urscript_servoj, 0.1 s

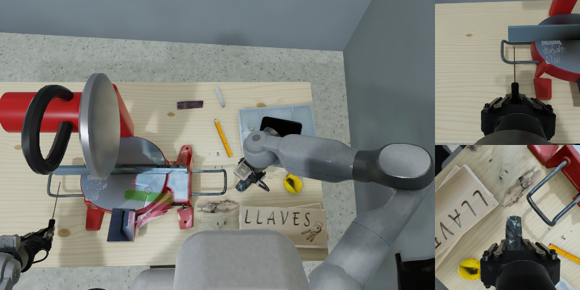R joints 38 49 -95 107 8 -16 -61, 402 -138 74, 1 0 -100, 66 75 1, 31. L joints 158 -39 -95 -121 -68 29 6, 236 497 106, 53 -2 -85, -3 -100 1, 16. Camera 50 -3 1294, 36 -2 -93, -2 -100 2
servoj([0.6707, 0.8623, -1.6519, 1.8750, 0.1336, -0.2876, -1.0587]) # right
rq_move(168) # right
servoj([2.7585, -0.6764, -1.6544, -2.1206, -1.1896, 0.5123, 0.1085]) # left
rq_move(209) # left

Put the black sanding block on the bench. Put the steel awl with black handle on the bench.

servoj([0.5962, 0.8930, -1.6771, 1.8326, 0.1068, -0.2892, -1.0027]) # right
rq_move(255) # right
servoj([2.7519, -0.6717, -1.7343, -2.0721, -1.1874, 0.5614, 0.1840]) # left
rq_move(255) # left
